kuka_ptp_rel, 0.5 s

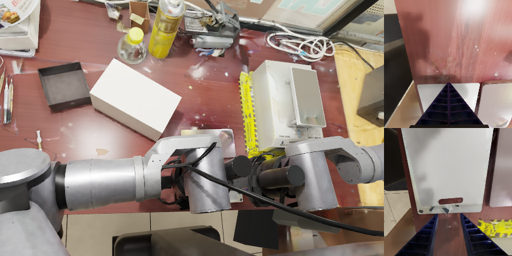R joints -50 -48 84 -127 -41 81 -83, 176 -136 33, 0 4 -100, 100 -3 0, 41. L joints -40 34 -71 -119 39 88 -86, 183 48 33, 0 -4 -100, 100 -3 0, 0. Camera 146 211 717, 26 -28 -93, -7 -96 27

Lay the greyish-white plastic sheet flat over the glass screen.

R: PTP_REL {A1 -1.79, A2 -7.10, A3 -4.74, A4 2.07, A5 -7.94, A6 -10.33, A7 -9.49}
R: GRIP(40.6)
L: PTP_REL {A1 -0.29, A2 5.66, A3 6.04, A4 0.82, A5 6.79, A6 -7.40, A7 6.56}
